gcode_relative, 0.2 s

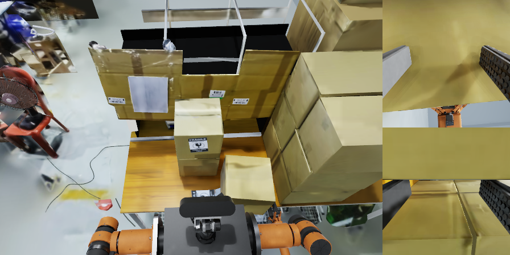R 235 -396 193, 100 7 1, -1 -2 100, 73. L 282 -131 193, 54 -84 4, -8 -1 100, 73. Camera -146 42 1503, 57 -1 -82, -4 -100 -1

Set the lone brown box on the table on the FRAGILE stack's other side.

T1 G91 G1 X-10.9 Y32.0 Z-3.3 A-0.1 B0.0 C4.0 S72.6
T2 G91 G1 X-16.0 Y32.7 Z-3.3 A-0.4 B0.0 C2.7 S72.4
